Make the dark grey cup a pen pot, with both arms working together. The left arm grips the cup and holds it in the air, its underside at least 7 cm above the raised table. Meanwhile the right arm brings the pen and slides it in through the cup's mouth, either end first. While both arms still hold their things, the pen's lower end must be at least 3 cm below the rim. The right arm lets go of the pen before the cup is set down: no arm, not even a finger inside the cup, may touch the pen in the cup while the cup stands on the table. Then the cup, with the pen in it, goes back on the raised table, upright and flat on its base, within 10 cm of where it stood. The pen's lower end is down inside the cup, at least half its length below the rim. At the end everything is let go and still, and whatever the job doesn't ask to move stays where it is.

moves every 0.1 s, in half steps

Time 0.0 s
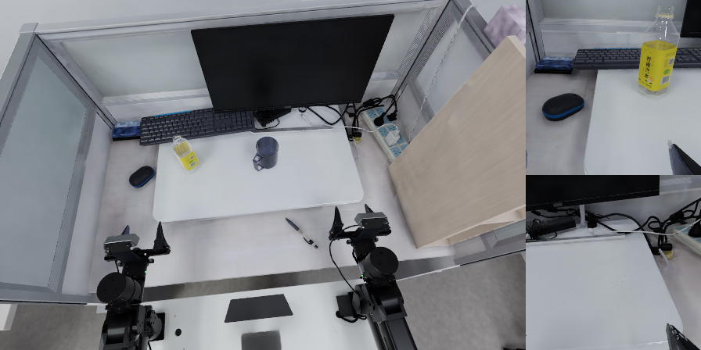C563 R563683321487515598599511511087 L415679306489513599599497511088

R493502498494496496500 L512490508500504500500
R483504496486494491500 L524482519500510500500
R474502495479490485492 L539466528504514500500
R474502495476490481492 L545456534507516502500
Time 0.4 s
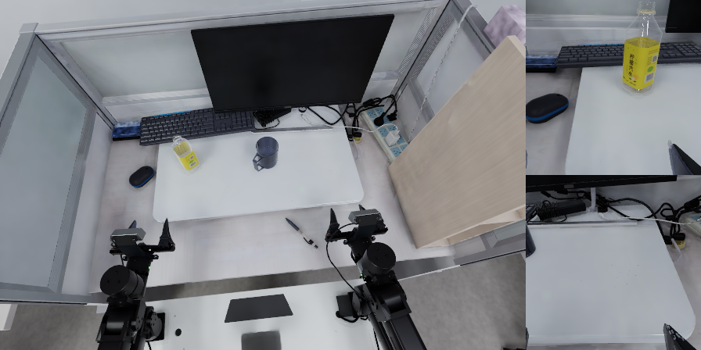C563 R558683320482526595598507517082 L421678309497516599600497504088

R474504493473488480491 L554456539509516501500
R473506491473488480495 L559458542509518501500
R483506494482492486500 L541466527508512499500
R483506494481492484495 L541470527508512499500
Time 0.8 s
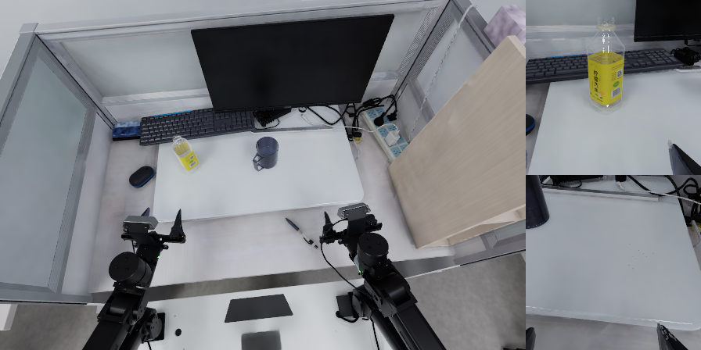C563 R553684318478543588597500524075 L431674316507515599600497493088

R478504493476490481495 L552476536506516500500
R483500496482492486500 L543478528506512500500
R485504495482492486495 L545476528508514499500
R478506493478490483495 L556482534506516500500
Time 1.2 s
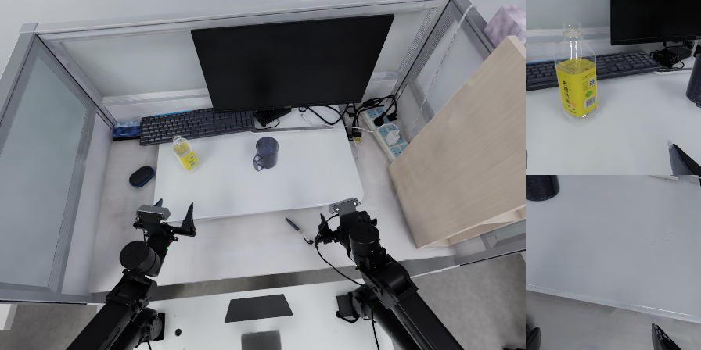C563 R549685317477557579595495531068 L440673321516515597599497484088

R483502494484492487500 L545484528506514500500
R484504493482492486500 L548484529508514499500
R478504493476490483500 L559490535506518500500
R483502496482492486500 L547488527506516500500
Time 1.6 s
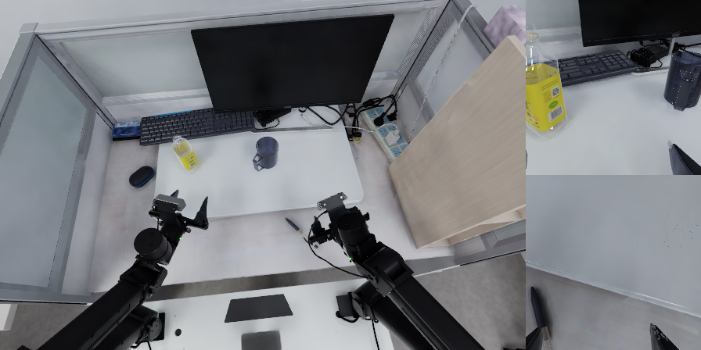C563 R544686316478569569592491538067 L449674327526515595597497475088

R484504493482492486492 L547488527508516499500
R477504492476490483492 L559496535506518500500
R483502494482492488495 L547496527506516500500
R484506491482492486495 L547496527506516500500
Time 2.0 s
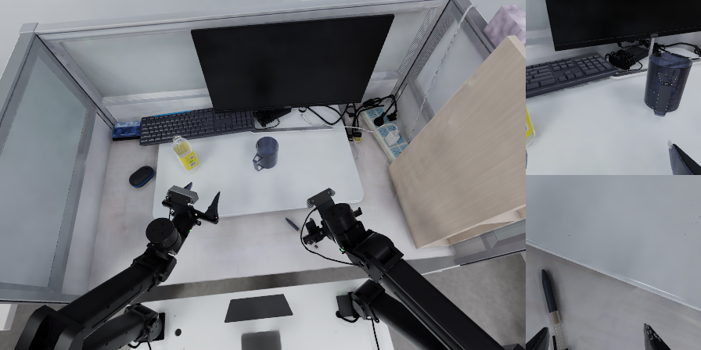C563 R540686315480579558588489545058 L458676333534515593594498466088

R477504490476490483495 L556502534506518500500
R482502492482492488500 L546500525506516500500
R485504489480492488495 L545500528506516500500
R479504489475488484500 L555506537506520500500
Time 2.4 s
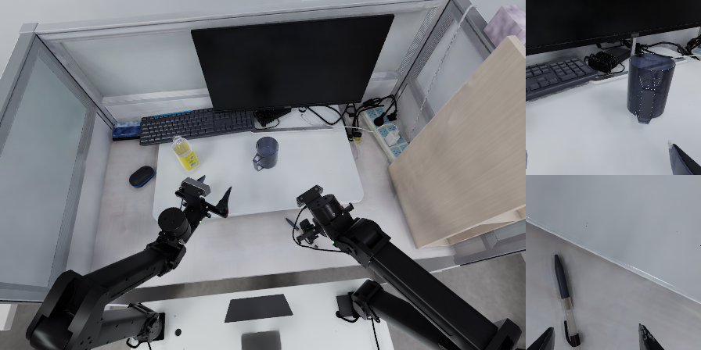C563 R536687314485587546585488552051 L466679339543514589590498456088

R481504490480490488500 L544506526504516500500
R482506488480490486495 L544506526506516500500
R479504489476488481495 L552510536506520500500
R484502491480490486500 L542510527504516500500
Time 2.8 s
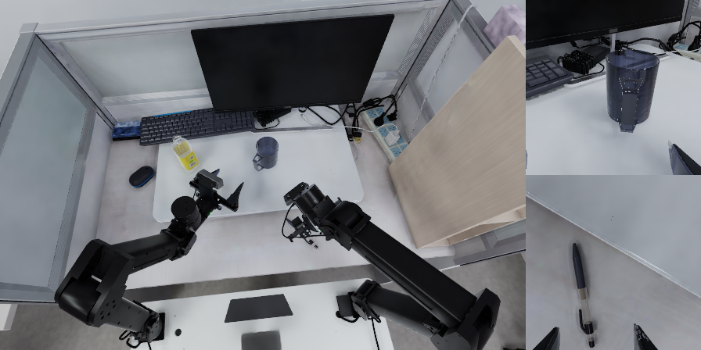C563 R531688313490594533580488559046 L474683346552514584585498447088

R489504487480490488500 L537508524506516498500
R487502488480488486500 L539508528506516498500
R485504489482488486500 L538514526504516500500
R494502490487492490500 L524504517504510500500
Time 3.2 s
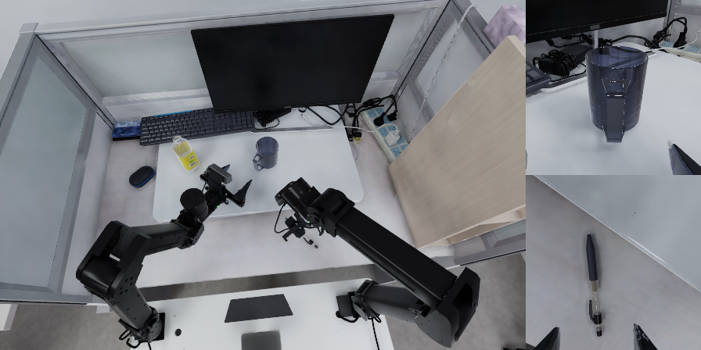C563 R527688312495597522576490565045 L481687351559514579580498440088

R496502491488494492492 L518502512504508500500
R497500493491494493492 L518502514504508500500
R496502491491494493495 L518504514504508499500
R497500493492496495500 L515502511504506499500
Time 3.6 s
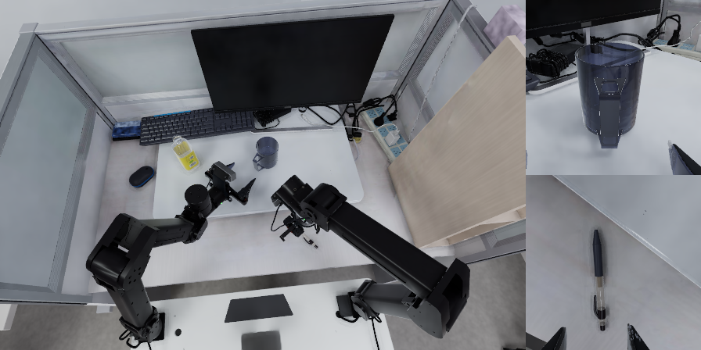C563 R526688312497599517574491567037 L484689353562514577578498437088

R500500494492496495500 L513498510504506499500
R500500494493496494500 L512498508504506500500
R499500492493496494500 L512500508504506500500
R500500494493496494500 L512502508504506500500
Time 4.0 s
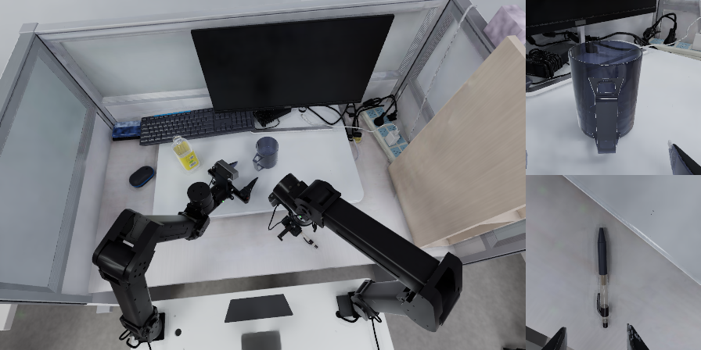C563 R525688312499599514572491568037 L486690355565514575576498435088

R502500495494498496500 L508496505
R504500494 L505492502
R504500494 L503490501
R505498496 L503492501
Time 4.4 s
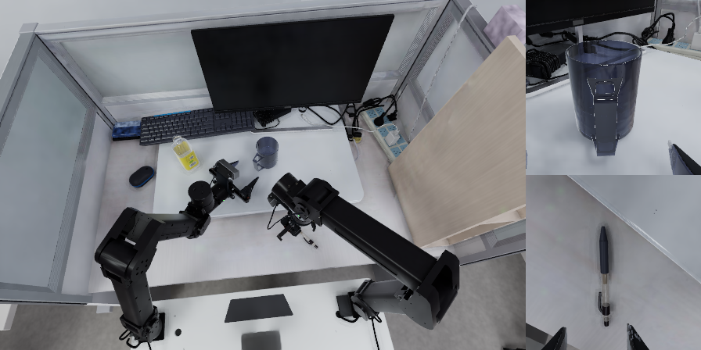C563 R525688311500599512572492569037 L486690356565513575575499434088

R505498496 L503492501
R503500497 L503494501
L502496499
hold
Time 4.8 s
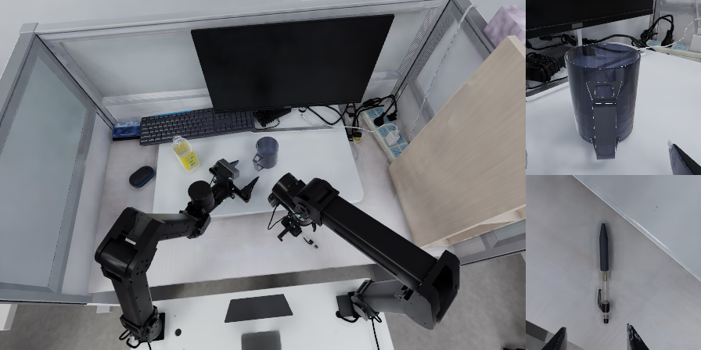C563 R525688311500599512572492569037 L486690356566512575575499434088

hold
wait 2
R501528504502498499500 L511504511
R501556508 L522510524
R501572515504496500500 L529512532
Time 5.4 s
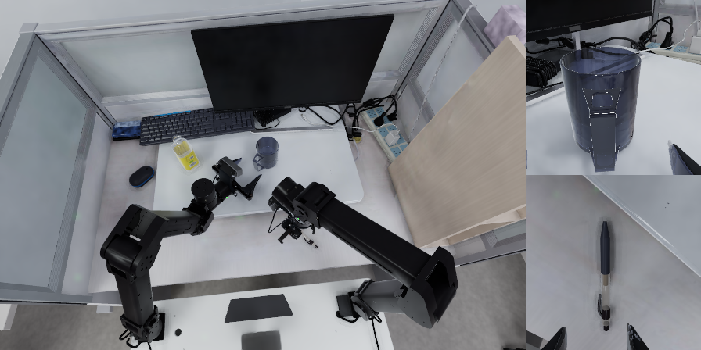C563 R526695311501599511571491570037 L489690359566511574574500433088

R499574520507496502500 L529514532
R497566520507498502500 L526514529
R495564521507498502500 L528512534
R497568520507498502500 L532510539
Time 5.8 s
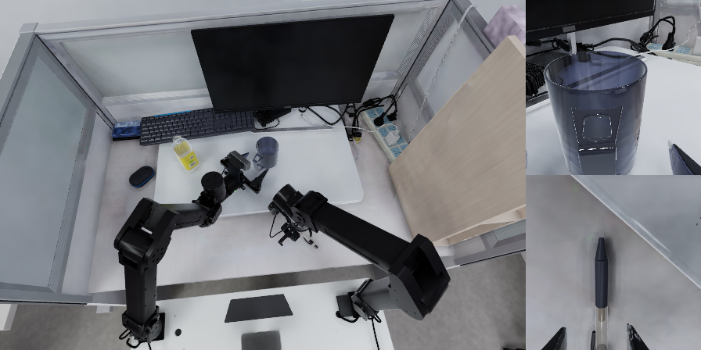C563 R526709313501599512569490571037 L495692365567511574574500433088

R498552516 L526508529
R498540516 L525508527
R498540516 L528506534
R500534511503500501494 L527506530
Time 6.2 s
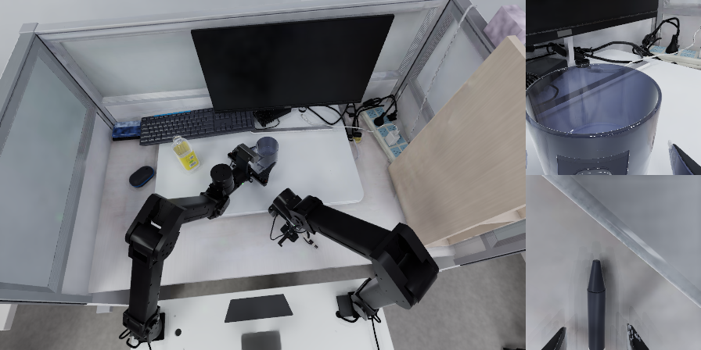C563 R526718314501599513569490572036 L500692371567511574574500433088

R498520507503500501494 L521508522
R498508507 L514506514
R502508506 L507506508
R501508504502502499469 L503504503496498500472
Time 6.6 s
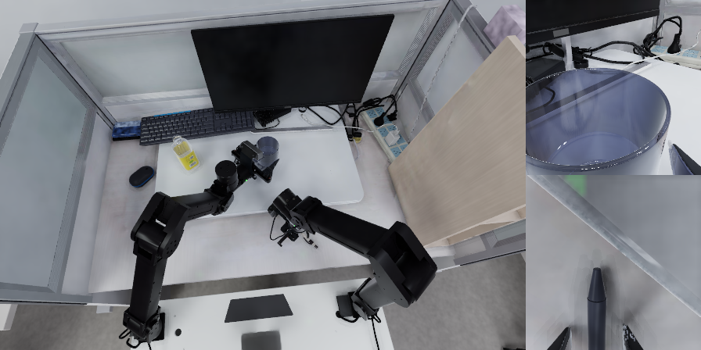C563 R525719315499599514569491572024 L503693374566511574574500433082

R501508504502502499469 L503504501496498500472
R508506503501502497484 L503502501497500499485
R507506502501502497490 L501502502497500499487
R507506502501502497490 L501502502497500499487
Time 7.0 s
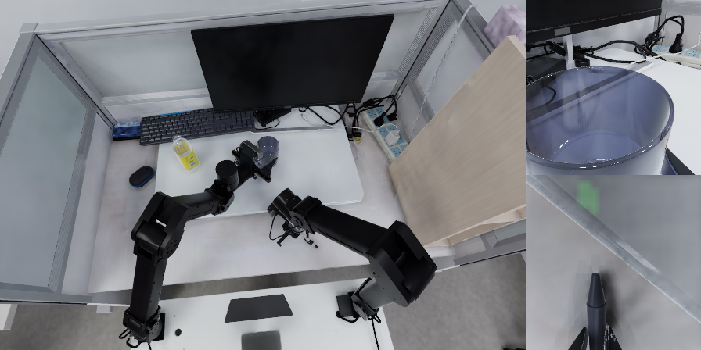C563 R525719315499599514569491572010 L503693374566512574575500434073

R507506502501502497490 L500502500498500501487
R507490502 L500494500
R507476502 L500484500
R507446502 L500466500
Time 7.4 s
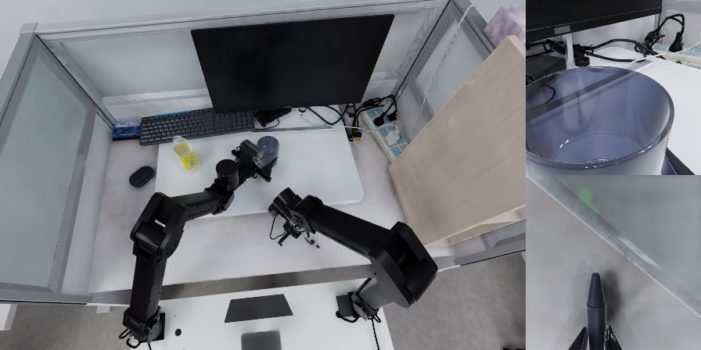C563 R525716315500599514569490572010 L503693374566514574575499434073

R501420502 L500448500
R502418499 L500434500
R505426496 L501424504509500495490
R505456496 L503440503509500495490
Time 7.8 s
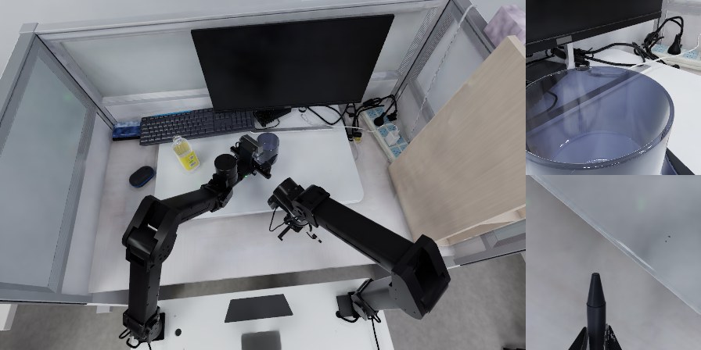C563 R525703316499599514569490572010 L503687374566516574575498434073

R503482497 L503460503509500496490
R503496497 L503470501507500497490
R502496499 L501468502509500496490
R500496500 L501468502509500496490
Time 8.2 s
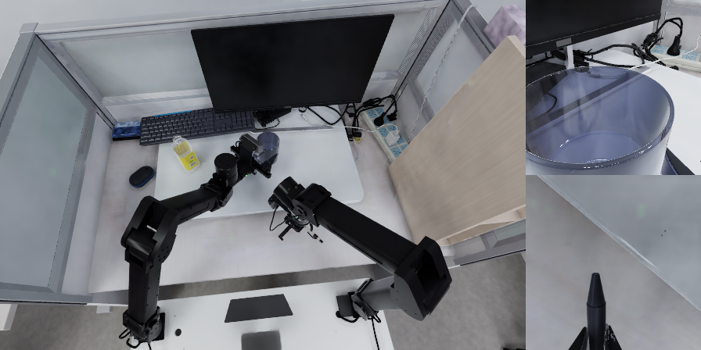C563 R525702316500599514569490572010 L503686374566517574575498434073

R500496500 L501466504509500496490
R501496502 L501470504509500496490
L501478502507500497490
L500488500
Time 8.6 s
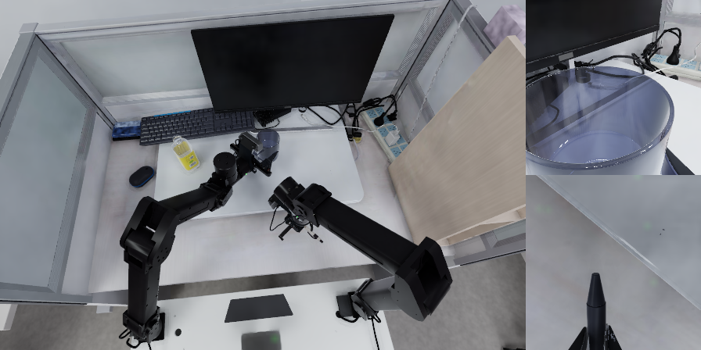C563 R526701316500599514569490571010 L503683374566513574575499434073

L500494500
hold
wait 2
R499474503505496509490 L500494500
R498448505511494517490 L500486500
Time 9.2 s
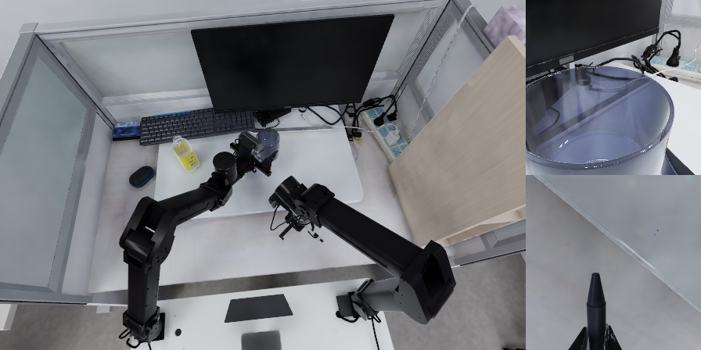C563 R526698316497598517569490571010 L503682374566512574575499434074

R495430510513490523491 L500482500
R492428514512488525491 L500484500
R494444511508490521491 L500492500
R491444514509488522491 L500492500
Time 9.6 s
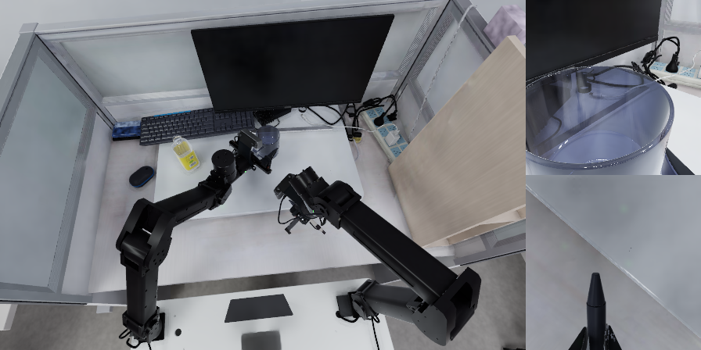C563 R525685319482595525567494574010 L503678374566511574575499434074

R491440521511488524491 L500488500
R489442521513488523491 L500486500
R486442525511488524491 L500486500
R484438532512486525491 L500488500
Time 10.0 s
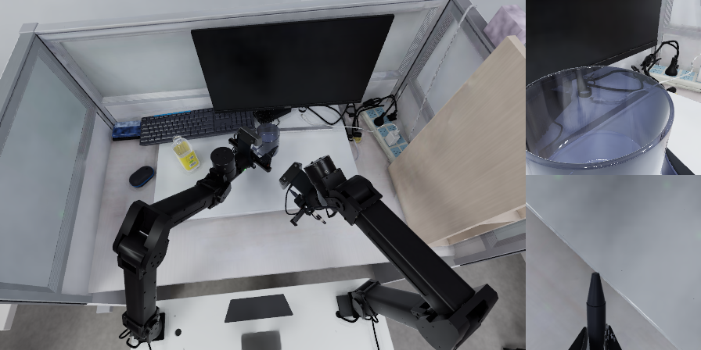C563 R525674324467589530564498576010 L503675374566511574575499434074

R486442531513488523491 L501490502
R484442532514488525491 L501490502
R482438537515486527491 L502490499
R481442535514488525491 L500492500
